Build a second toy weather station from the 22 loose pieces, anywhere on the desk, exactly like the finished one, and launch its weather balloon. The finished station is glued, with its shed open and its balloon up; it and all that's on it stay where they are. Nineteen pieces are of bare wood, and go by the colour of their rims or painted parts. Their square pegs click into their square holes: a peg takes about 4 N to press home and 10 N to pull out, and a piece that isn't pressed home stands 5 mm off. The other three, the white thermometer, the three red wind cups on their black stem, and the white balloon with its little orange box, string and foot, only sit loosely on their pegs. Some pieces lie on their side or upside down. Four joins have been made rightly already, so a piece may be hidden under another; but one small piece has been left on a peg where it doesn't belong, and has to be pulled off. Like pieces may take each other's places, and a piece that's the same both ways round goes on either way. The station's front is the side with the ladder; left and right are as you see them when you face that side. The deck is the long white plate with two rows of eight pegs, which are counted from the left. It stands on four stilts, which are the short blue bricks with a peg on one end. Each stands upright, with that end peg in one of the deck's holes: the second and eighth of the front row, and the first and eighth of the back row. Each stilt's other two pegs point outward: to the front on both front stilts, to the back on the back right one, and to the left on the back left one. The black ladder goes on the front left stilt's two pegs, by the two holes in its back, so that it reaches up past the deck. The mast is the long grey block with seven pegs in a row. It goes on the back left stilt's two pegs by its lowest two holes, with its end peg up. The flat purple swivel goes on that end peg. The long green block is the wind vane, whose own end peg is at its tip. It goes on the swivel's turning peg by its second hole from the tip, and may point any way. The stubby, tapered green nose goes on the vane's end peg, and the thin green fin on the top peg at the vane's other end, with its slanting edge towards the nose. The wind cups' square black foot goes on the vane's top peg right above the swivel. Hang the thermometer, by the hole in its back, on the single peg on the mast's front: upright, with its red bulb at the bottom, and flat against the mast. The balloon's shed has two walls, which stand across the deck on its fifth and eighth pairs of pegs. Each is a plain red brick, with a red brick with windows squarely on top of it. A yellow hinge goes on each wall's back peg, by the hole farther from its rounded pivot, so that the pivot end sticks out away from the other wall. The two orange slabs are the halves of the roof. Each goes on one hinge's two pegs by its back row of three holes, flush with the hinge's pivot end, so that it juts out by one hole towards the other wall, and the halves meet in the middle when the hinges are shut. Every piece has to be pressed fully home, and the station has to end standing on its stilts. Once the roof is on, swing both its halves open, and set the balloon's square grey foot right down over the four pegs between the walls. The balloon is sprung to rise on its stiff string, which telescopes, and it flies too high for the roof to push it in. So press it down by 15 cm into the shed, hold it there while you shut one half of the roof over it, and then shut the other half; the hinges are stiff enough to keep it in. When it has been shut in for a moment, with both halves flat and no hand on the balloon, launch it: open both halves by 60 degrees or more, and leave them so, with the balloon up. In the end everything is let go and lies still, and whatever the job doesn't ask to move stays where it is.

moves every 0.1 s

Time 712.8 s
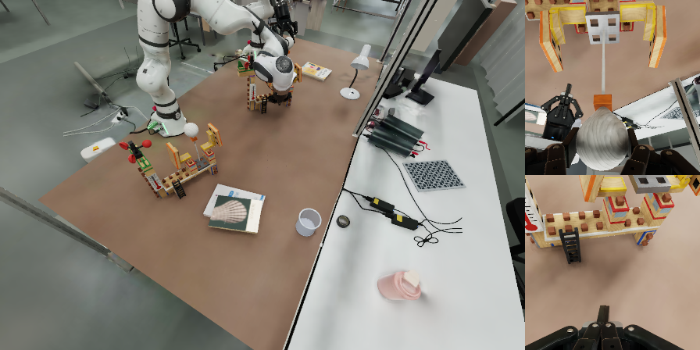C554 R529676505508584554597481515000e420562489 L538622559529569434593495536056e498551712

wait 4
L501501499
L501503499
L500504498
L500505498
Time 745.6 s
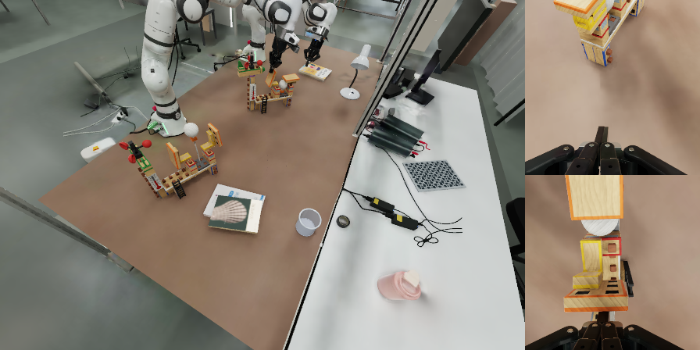C554 R516656551477597490538500407000e425569510 L580676615465583456426504567000e517556699

R526505525 L506504502
R526508524 L506504502
R524510520 L506504501
R522511518 L505503500
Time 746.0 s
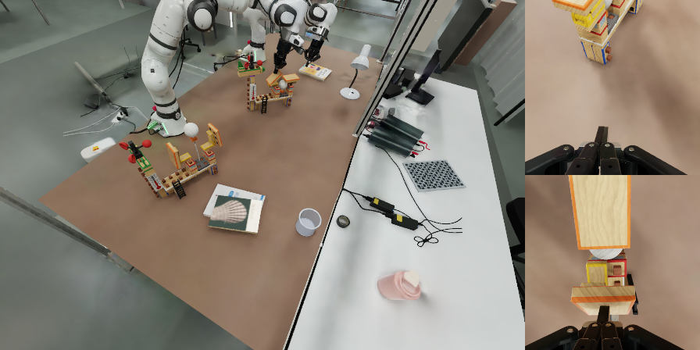C554 R523660555477597491538500407000e432576512 L581676616465583457426504568000e517557698

R518513516 L504502499
R515515514 L504500498
R511518513 L504499497
R508521511 L504498497
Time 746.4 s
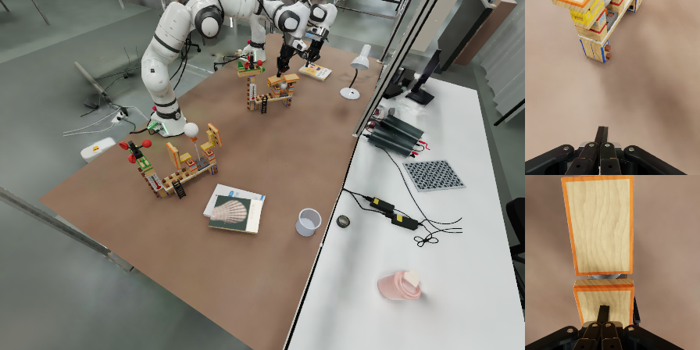C554 R528666557477597491538500407000e437582514 L581677616465583457427504568000e517557698

R505518510 L504498497
R503513510 L504498497
R501511509 L504498497
R500512509 L504498497
